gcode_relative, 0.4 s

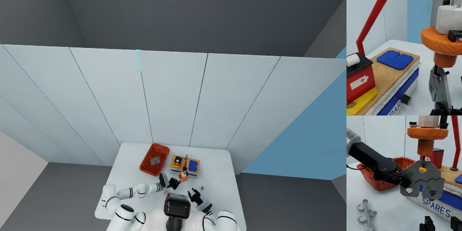R 241 -136 131, 77 52 -37, 56 -83 1, 35. L 297 -33 150, 36 -77 -53, -91 -42 1, 5. Camera -67 14 1340, 68 2 -73, 5 -100 2

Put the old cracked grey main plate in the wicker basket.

T1 G91 G1 X0.0 Y0.0 Z0.0 A0.0 B0.0 C0.0 S35.9
T2 G91 G1 X-5.9 Y-2.5 Z10.1 A-0.1 B0.1 C-0.1 S0.0
